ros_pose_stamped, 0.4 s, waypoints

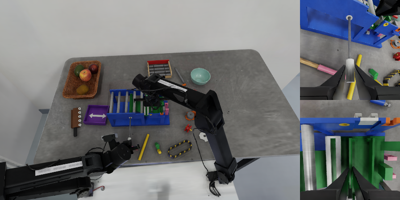R 363 -17 96, 25 -2 -97, -6 -100 1, 5. L 165 108 103, 70 -34 -63, -5 -91 42, 14. Camera -134 23 865, 57 -4 -82, -8 -100 -1
right_pose: {position: {x: 0.3626, y: -0.0165, z: 0.0959}, orientation: {x: 0.991, y: -0.027, z: 0.127, w: 0.008}}
right_gripper: {position: 0.0051}
left_pose: {position: {x: 0.1648, y: 0.1081, z: 0.1033}, orientation: {x: 0.902, y: 0.058, z: 0.373, w: 0.210}}
left_gripper: {position: 0.0139}

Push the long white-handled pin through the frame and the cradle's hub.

right_pose: {position: {x: 0.3626, y: -0.0166, z: 0.0959}, orientation: {x: 0.991, y: -0.027, z: 0.128, w: 0.008}}
right_gripper: {position: 0.0000}
left_pose: {position: {x: 0.1767, y: 0.1074, z: 0.1051}, orientation: {x: 0.900, y: 0.060, z: 0.377, w: 0.208}}
left_gripper: {position: 0.0000}
